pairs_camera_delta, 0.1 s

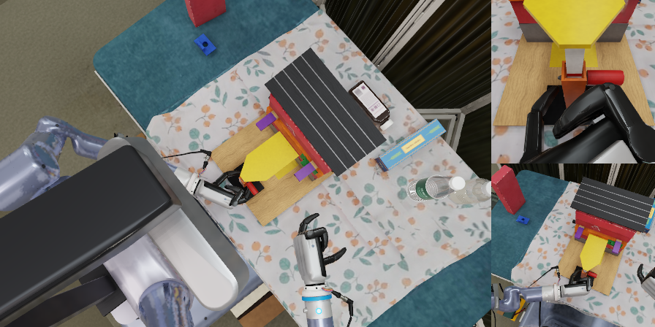R 204 167 899, 60 -35 72, -61 -79 13, 94, tips -35 39 129, -36 147 138, -33 84 80, -50 84 71, -68 90 65. L -2 46 1042, 61 -35 71, 60 79 -12, 36, tips 46 62 130, 50 120 136, 39 83 80, 54 85 69, 70 91 59. Camera 1108, 0 -16 -99

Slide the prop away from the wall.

R: position x=+0 y=+0 z=+0 rotation rx=+0.0 ry=-0.1 rz=+0.0 grip=+5 thumb thumb_x=+0 thumb_y=+0 thumb_z=+0 index index_x=+0 index_y=+0 index_z=+0 middle middle_x=+0 middle_y=+0 middle_z=+0 ring ring_x=+0 ring_y=+0 ring_z=+0 | L: position x=-20 y=+13 z=-2 rotation rx=+0.0 ry=+0.0 rz=-0.1 grip=+8 thumb thumb_x=+0 thumb_y=+0 thumb_z=+0 index index_x=+0 index_y=+0 index_z=+0
